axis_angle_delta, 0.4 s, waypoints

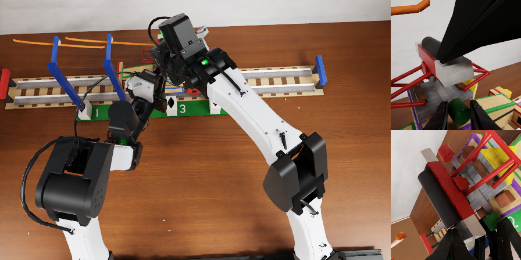R 500 90 215, 58 43 -69, -52 -46 -72, 0. L 489 93 164, 88 -47 3, -47 -88 0, 20. Camera 29 22 899, 37 -1 -93, -4 -100 0

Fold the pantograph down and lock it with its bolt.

right position: -0.6 -0.3 -5.3; rotation: -0.56 0.83 0.00 6.9
left position: 0.0 0.1 0.0; rotation: 0.04 -0.04 -1.00 0.6; gripper: 1.3
